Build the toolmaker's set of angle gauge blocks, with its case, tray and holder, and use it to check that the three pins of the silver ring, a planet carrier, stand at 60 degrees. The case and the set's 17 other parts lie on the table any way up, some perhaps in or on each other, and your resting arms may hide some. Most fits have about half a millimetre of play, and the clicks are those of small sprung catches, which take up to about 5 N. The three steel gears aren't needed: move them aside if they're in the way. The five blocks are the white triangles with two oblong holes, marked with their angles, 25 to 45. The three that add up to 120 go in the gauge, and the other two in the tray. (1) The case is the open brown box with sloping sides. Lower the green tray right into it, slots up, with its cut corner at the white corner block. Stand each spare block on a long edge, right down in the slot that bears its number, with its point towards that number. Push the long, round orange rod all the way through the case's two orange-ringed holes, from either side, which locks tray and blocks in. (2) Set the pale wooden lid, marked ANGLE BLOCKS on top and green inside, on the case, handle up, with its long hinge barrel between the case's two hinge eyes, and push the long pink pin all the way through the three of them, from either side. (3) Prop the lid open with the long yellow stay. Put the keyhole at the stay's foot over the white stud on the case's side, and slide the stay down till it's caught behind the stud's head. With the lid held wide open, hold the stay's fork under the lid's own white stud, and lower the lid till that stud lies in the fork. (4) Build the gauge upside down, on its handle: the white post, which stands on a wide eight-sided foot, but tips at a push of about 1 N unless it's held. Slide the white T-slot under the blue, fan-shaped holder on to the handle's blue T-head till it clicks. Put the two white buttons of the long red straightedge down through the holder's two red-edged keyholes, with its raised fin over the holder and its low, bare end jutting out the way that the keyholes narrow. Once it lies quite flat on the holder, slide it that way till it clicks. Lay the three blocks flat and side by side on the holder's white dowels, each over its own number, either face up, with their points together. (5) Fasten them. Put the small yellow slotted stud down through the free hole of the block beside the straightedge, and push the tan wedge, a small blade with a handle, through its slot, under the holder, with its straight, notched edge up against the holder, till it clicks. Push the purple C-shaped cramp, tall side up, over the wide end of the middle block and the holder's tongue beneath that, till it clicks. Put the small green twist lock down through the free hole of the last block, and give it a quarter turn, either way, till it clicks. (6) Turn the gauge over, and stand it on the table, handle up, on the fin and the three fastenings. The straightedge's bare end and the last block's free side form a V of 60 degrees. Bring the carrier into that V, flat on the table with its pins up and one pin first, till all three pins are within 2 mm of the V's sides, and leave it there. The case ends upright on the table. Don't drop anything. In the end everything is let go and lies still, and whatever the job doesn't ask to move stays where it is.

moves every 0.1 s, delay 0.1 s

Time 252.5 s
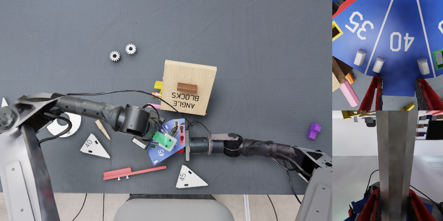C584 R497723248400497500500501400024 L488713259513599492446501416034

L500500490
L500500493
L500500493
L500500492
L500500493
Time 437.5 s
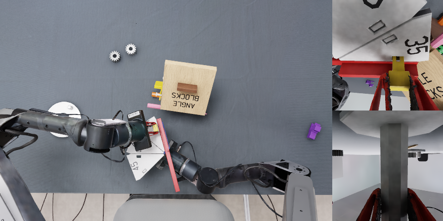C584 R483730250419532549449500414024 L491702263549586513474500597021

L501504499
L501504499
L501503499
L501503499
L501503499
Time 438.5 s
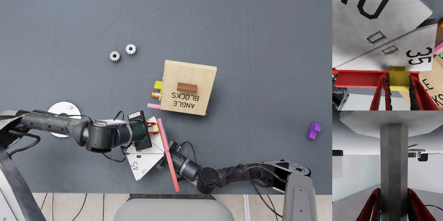C584 R483730250419532549449500414024 L491706263549586513474500597021

L501501499
L501501500
L501502500
L501502500
L501502499
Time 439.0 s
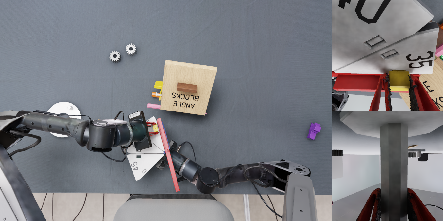C584 R483730250419532549449500414024 L491707263549586513474500597021

L501502499
L501502500
hold
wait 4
L500501500499500500524
L500501500499500500524
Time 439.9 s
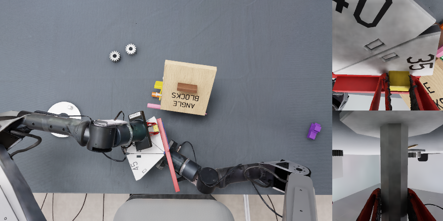C584 R483730250419532549449500414024 L491707263549586513475500597026

L500500499499500500518
L501498498
L501498498
L501499498
hold
L499495498
L496491497
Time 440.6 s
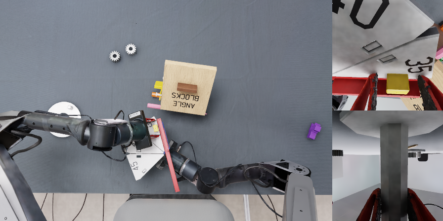C584 R483730250419532549449500414024 L491708262549586512474501597043

L494489499
L493490501
L492488501
L492486499
L491485500
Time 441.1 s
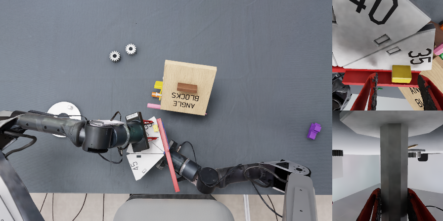C584 R483730250419532549449500414024 L488703261549587511475501597043

L491487501
L494492502
L497497502
hold
hold
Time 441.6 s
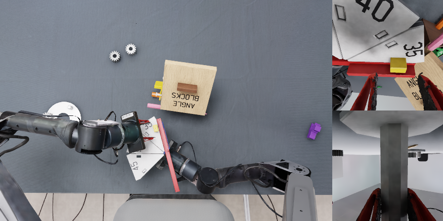C584 R483730250419532549449500414024 L487700261549587512475501597043

L485503507496491501500
L453512519487471504500
L424519526480455506500
L428517522484461506500
L460509510493480503500
L488503502498494501500
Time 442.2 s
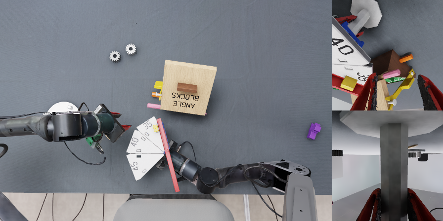C584 R483730250419532549449500414024 L463705269536592514432516571043

L498501500
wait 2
L499502500499499500500
L496505501497495500500
L493509502495490501500
L490512502494485502500
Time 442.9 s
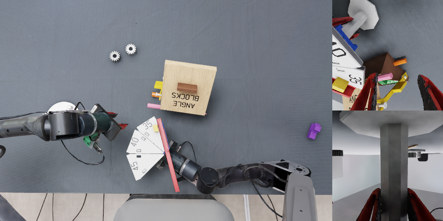C584 R483730250419532549449500414024 L462706269535593513427519565043

L487516502493481503500
L485519503492478504500
L483522502491476504500
L482524501490474504500
L480525500490471505500
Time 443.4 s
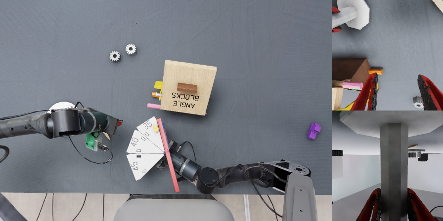C584 R483730250419532549449500414024 L454715270525596510406522525043

L478525499491470506500
L479525497492471506500
L480525496492472506500
L480524495493473506500
L481521495494475506500
